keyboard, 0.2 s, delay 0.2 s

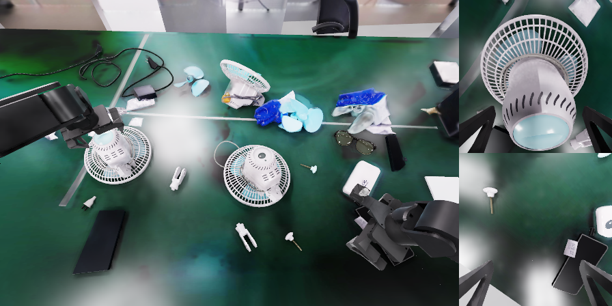R 300 498 86, -15 98 15, 71 0 70, 99. L -382 495 350, -9 99 12, 85 1 53, 98. Base. Camera 633, -1 86 51, 100 1 0

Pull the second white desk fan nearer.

L> a1 f6 w3 i1
